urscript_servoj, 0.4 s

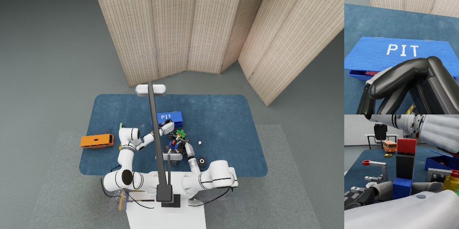R joints 4 -123 0 -75 -86 75 9, 276 -40 84, 29 95 -15, 96 -29 1, 31, tips -1 93 126, -16 121 152, -14 79 81, -30 80 71, -46 83 61. L joints -83 -107 32 -70 51 77 78, 471 31 115, 73 12 -67, 16 -99 1, 26, tips 0 91 123, 21 117 147, 18 80 81, 34 81 71, 54 79 71. Camera -100 -13 1288, 48 0 -88, -2 -100 -1
servoj([0.0753, -2.1511, 0.0020, -1.3018, -1.4951, 1.3099, 0.1617]) # right
rq_move(175) # right
set_thumb([-0.001, 0.093, 0.126]) # right
set_index([-0.016, 0.121, 0.152]) # right
set_middle([-0.014, 0.079, 0.081]) # right
set_ring([-0.030, 0.080, 0.071]) # right
set_little([-0.046, 0.083, 0.061]) # right
servoj([-1.4510, -1.8621, 0.5499, -1.2252, 0.8946, 1.3378, 1.3661]) # left
rq_move(186) # left
set_thumb([0.000, 0.091, 0.123]) # left
set_index([0.021, 0.117, 0.147]) # left
set_middle([0.018, 0.080, 0.081]) # left
set_ring([0.034, 0.081, 0.071]) # left
set_little([0.054, 0.079, 0.071]) # left

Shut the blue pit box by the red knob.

servoj([0.0773, -2.1466, 0.0014, -1.3054, -1.4901, 1.3022, 0.1582]) # right
rq_move(255) # right
servoj([-1.4022, -1.9358, 0.5599, -1.1411, 0.8970, 1.3310, 1.3699]) # left
rq_move(203) # left
set_ring([0.033, 0.081, 0.071]) # left
